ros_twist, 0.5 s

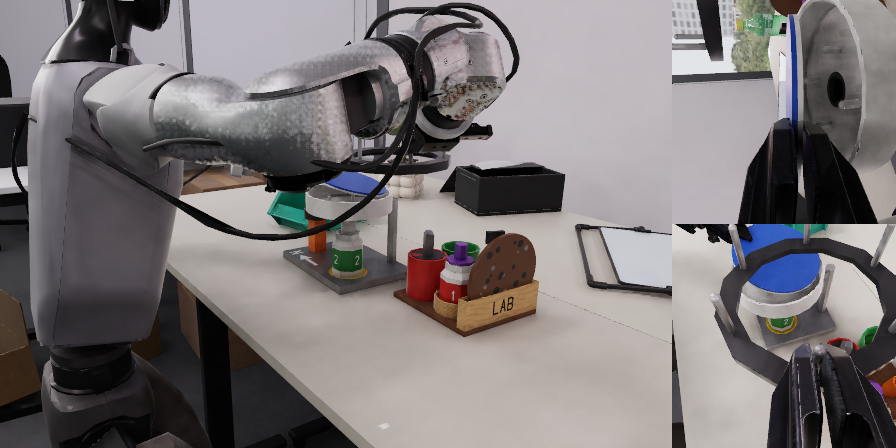R 287 -150 226, 28 82 -50, 95 -33 0, 5. L 280 57 163, 65 -72 -25, -20 16 -97, 5. Camera -116 -660 327, 49 82 -29, 86 -51 0

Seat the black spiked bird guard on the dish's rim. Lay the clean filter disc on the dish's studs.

right_twist: {linear: {x: 0.000, y: 0.000, z: 0.000}, angular: {x: 0.00, y: 0.00, z: 0.00}}
right_gripper: {position: 0.000}
left_twist: {linear: {x: 0.000, y: -0.008, z: 0.002}, angular: {x: 0.04, y: 0.03, z: -0.05}}
left_gripper: {position: 0.000}
